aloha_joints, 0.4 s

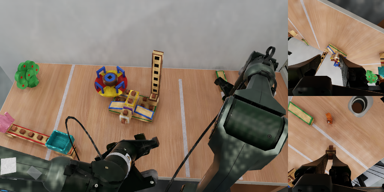R joints -27 99 -68 3 62 23, 300 -282 84, 8 4 -100, -77 -64 -9, 13. L joints -92 55 -21 54 62 41, 153 14 121, 70 -16 -69, -19 90 -39, 53. Camera -112 -31 712, 58 3 -81, 6 -100 0
[-1.604, 0.968, -0.373, 0.934, 1.085, 0.722, 0.53, -0.466, 1.726, -1.191, 0.059, 1.090, 0.401, 0.13]

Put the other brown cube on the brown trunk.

[-1.674, 0.970, -0.338, 0.995, 1.118, 0.801, 0.54, -0.340, 1.597, -1.113, 0.114, 1.084, 0.457, 0.00]
